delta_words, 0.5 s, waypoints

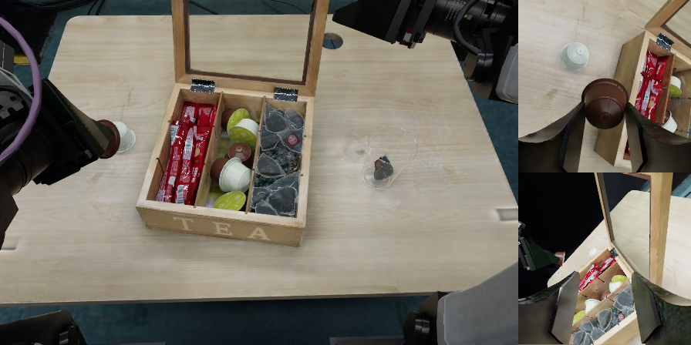R 120 321 429, -86 3 51, 43 58 69, 56. L -217 427 313, 10 49 87, 88 -45 15, 42. Camera 557, 1 85 52, 100 -1 0

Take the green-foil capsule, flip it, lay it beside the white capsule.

R right 17 down 3 away 91 tipaway 6 tipright 5 close 1 L left 19 down 101 near 2 tipnear 28 cw 12 tipleft 26 close 5
